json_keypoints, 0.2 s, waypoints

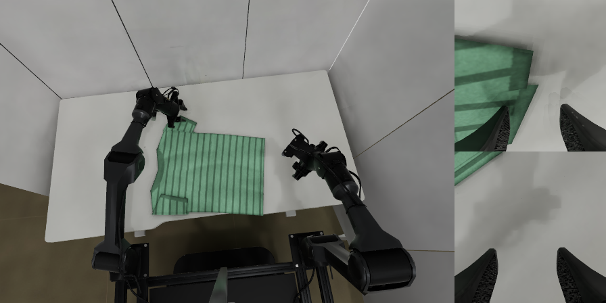R 278 -296 156, 36 1 -93, 68 -69 25, 49. L 544 128 24, 15 -38 -91, 96 -16 23, 42. Camera 19 -30 983, 34 -2 -94, -6 -100 0
{"right": {"points": [234.6, -298.1, 267.5, 254.1, -272.7, 146.8, 301.2, -320.1, 164.2]}, "left": {"points": [525.8, 173.4, 133.0, 573.6, 122.5, 30.7, 514.4, 132.6, 16.6]}}

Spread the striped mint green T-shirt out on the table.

{"right": {"points": [234.6, -298.3, 267.6, 253.8, -272.5, 146.7, 301.7, -320.7, 164.4]}, "left": {"points": [524.6, 174.6, 126.2, 550.1, 127.9, 18.2, 530.9, 131.4, 14.0]}}
